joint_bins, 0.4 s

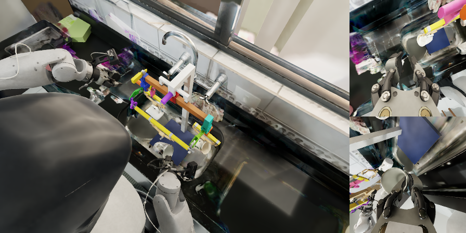R joints -78 -60 42 -133 71 54 -56, 307 -2 46, 51 45 -73, -68 -31 -67, 8. L joints 57 17 -55 -119 -9 -6 -33, 415 367 204, 58 -27 -77, -42 -91 0, 19. Camera 149 -174 931, 35 28 -89, 62 -78 0

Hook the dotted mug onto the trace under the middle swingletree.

141 125 109 130 142 108 105 0 128 128 128 128 128 128 128 40
